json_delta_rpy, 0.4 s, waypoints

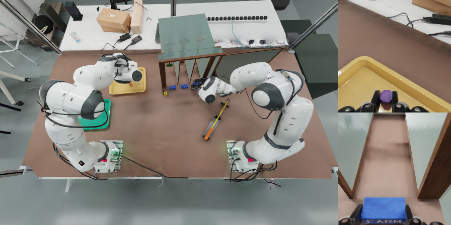R 578 -212 18, 72 9 -68, 13 -99 0, 56. L 654 406 125, 59 49 -64, 65 -76 2, 17. Camera -33 28 1051, 32 1 -95, -1 -100 -2

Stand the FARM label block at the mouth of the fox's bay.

{"right": {"position": {"x": -2.0, "y": -1.1, "z": 3.7}, "rotation": {"roll": 0.0, "pitch": 0.1, "yaw": 0.1}, "grip": 0.18}, "left": {"position": {"x": 0.2, "y": 0.0, "z": -0.1}, "rotation": {"roll": 0.0, "pitch": 0.0, "yaw": 0.1}, "grip": 0.00}}
